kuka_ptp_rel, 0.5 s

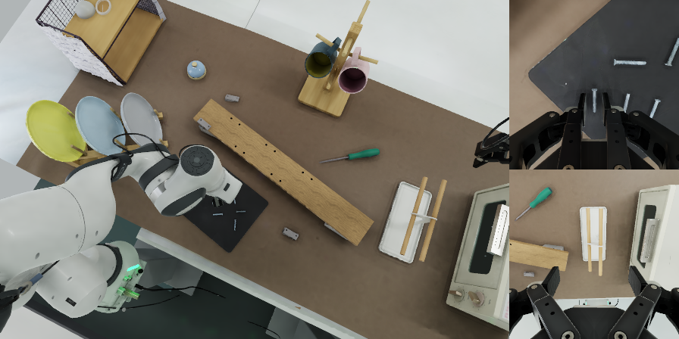R joints -1 6 6 -79 -2 82 6, 565 -369 381, -5 -5 -100, 0 -100 5, 88. L joints -18 -9 -19 -155 -6 148 24, 344 199 15, 0 0 -100, -79 -62 0, 22. Camera 228 16 979, 23 10 -97, 41 -91 0

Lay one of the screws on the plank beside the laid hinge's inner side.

L: PTP_REL {A1 -0.24, A2 -1.93, A3 0.20, A4 0.02, A5 -0.70, A6 -1.81, A7 -0.73}
L: GRIP(0.0)
